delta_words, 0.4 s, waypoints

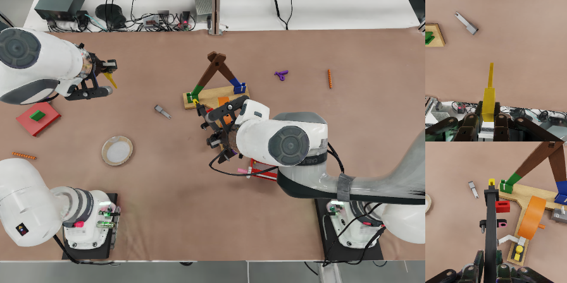R 19 632 270, -30 85 43, 85 4 52, 16. L -367 576 479, -4 83 56, -99 5 -14, 14. Camera 934, -1 94 35, 100 1 0

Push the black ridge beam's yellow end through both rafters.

R right 25 down 11 away 48 tipaway 11 cw 18 tipleft 2 close 16 L right 4 away 9 tipaway 1 tipleft 1 close 14
